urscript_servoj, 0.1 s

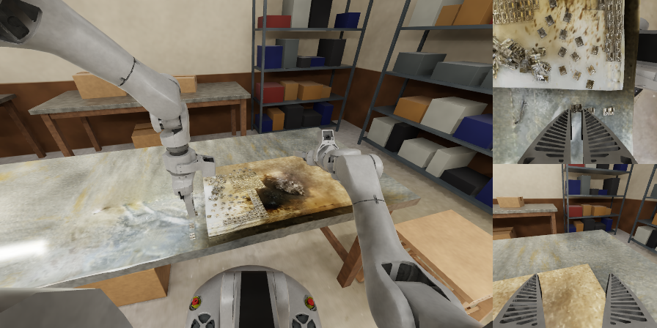R joints -67 -1 1 -102 -1 -54 1, 519 -248 112, 91 -2 -42, -1 -100 2, 119. L joints -40 26 150 -99 -80 39 -30, 241 212 42, 1 1 -100, -97 -26 -1, 18. Base. Camera -235 24 547, 84 0 -55, 0 -100 0
servoj([-1.1689, -0.0170, 0.0168, -1.7718, -0.0141, -0.9417, 0.0155]) # right
rq_move(2) # right
servoj([-0.6920, 0.4529, 2.6239, -1.7201, -1.3936, 0.6864, -0.5287]) # left
rq_move(216) # left
set_base([0.000, 0.000, 0.0000])

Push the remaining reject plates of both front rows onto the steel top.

servoj([-0.6730, 0.4594, 2.6369, -1.6959, -1.3711, 0.6645, -0.5401]) # left
rq_move(221) # left
